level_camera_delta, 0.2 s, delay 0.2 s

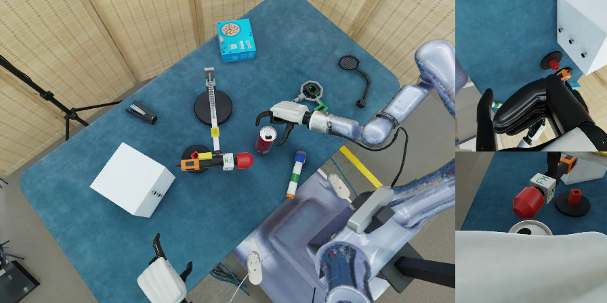R 137 785 306, -63 53 -57, -67 0 74, 88, tips -31 74 133, -42 146 141, -30 76 72, -48 78 65, -63 79 55. L -141 720 -53, 19 71 68, -66 -42 62, 105, tips 16 66 138, 28 158 139, 28 79 84, 44 75 72, 59 76 62. Camera 920, 0 96 30, 100 0 0

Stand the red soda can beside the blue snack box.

R499501498500500500419t504513490i499483500
